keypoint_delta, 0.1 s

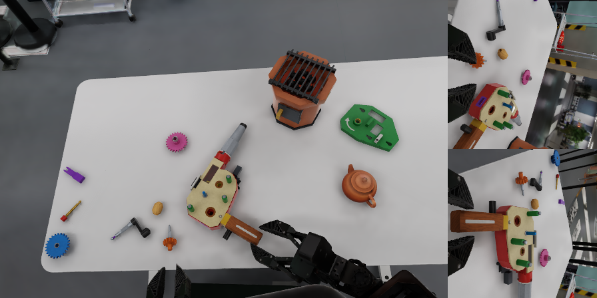R 9 794 142, -74 50 45, 52 0 85, 38. L -186 768 67, -7 36 93, 96 -23 16, 30. Camera 854, -8 90 42, 100 9 0

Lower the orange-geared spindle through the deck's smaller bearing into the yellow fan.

R500500500498500496502500504 L499521492485498502494496500
